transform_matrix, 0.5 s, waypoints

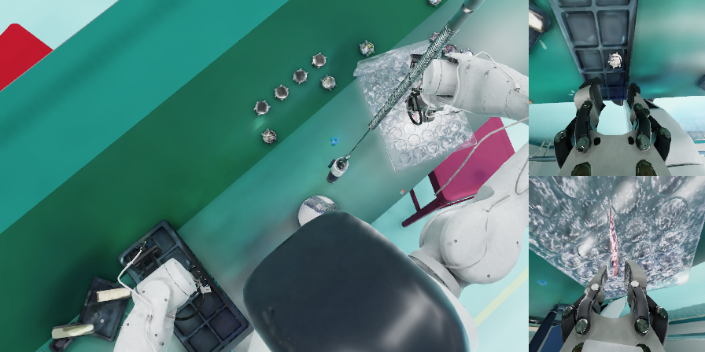R 218 -560 37, 0 -1 -100, -70 -71 1, 28. L 270 184 132, 0 0 -100, -3 -100 0, 42. Camera 184 14 1335, 13 -11 -98, -66 -75 0
right matrix: 0.714 -0.700 0.000 0.218 -0.700 -0.714 -0.011 -0.560 0.008 0.008 -1.000 0.037; gripper: 0.028
left matrix: 0.999 -0.034 0.004 0.270 -0.034 -0.999 -0.005 0.184 0.004 0.005 -1.000 0.132; gripper: 0.042

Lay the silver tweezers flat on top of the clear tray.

right matrix: 0.714 -0.700 0.007 0.221 -0.700 -0.714 -0.009 -0.559 0.011 0.002 -1.000 0.116
left matrix: 0.999 -0.034 0.004 0.270 -0.034 -0.999 -0.005 0.184 0.004 0.004 -1.000 0.132; gripper: 0.041
